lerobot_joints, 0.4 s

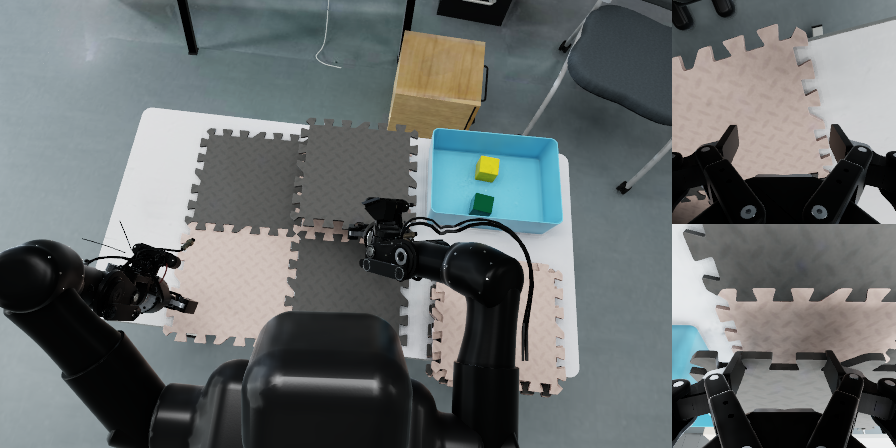R joints 102 -3 -41 78 -10 -3 -34, 458 -87 107, 50 2 -87, -3 100 0, 73. L joints -130 41 98 -121 48 0 -2, 238 352 123, 17 -4 -99, 25 97 0, 84. Camera 31 -15 1219, 36 2 -93, 11 -99 2
{"right_j1.pos": 101.9, "right_j2.pos": -2.9, "right_j3.pos": -41.0, "right_j4.pos": 78.2, "right_j5.pos": -10.2, "right_j6.pos": -3.2, "right_j7.pos": -33.9, "right_grip.pos": 82, "left_j1.pos": -130.3, "left_j2.pos": 40.6, "left_j3.pos": 97.9, "left_j4.pos": -120.5, "left_j5.pos": 47.9, "left_j6.pos": 0.3, "left_j7.pos": -2.4, "left_grip.pos": 95}

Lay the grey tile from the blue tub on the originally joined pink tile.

{"right_j1.pos": 91.1, "right_j2.pos": 3.2, "right_j3.pos": -44.1, "right_j4.pos": 68.1, "right_j5.pos": -12.8, "right_j6.pos": -5.6, "right_j7.pos": -30.3, "right_grip.pos": 68, "left_j1.pos": -130.3, "left_j2.pos": 40.6, "left_j3.pos": 97.9, "left_j4.pos": -120.5, "left_j5.pos": 47.9, "left_j6.pos": 0.3, "left_j7.pos": -2.4, "left_grip.pos": 96}
